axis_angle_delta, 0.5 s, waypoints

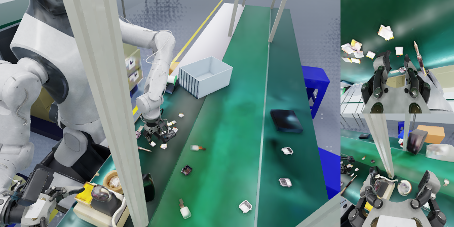R 357 -440 290, 89 37 -27, 38 -92 -2, 121. L 318 38 37, 0 -1 -100, -41 -91 0, 34. Camera 639 -533 803, -27 69 -67, 93 37 0

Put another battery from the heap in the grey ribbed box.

left position: -0.3 -0.5 -0.9; rotation: 0.61 -0.19 -0.77 0.7; gripper: 3.6
